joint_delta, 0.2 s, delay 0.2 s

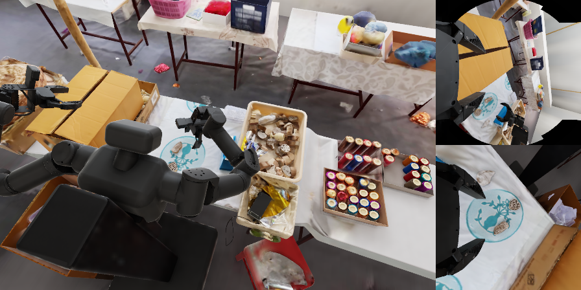R joints -49 -31 56 -102 15 15 93, 390 -8 107, -22 32 -92, 73 68 6, 108. L joints 64 48 119 -137 83 74 -43, 267 429 430, 75 -32 -58, -41 -91 -2, 108. Camera -215 -385 1190, 50 17 -85, 33 -95 0

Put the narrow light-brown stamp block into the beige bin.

R418582577627482431501500
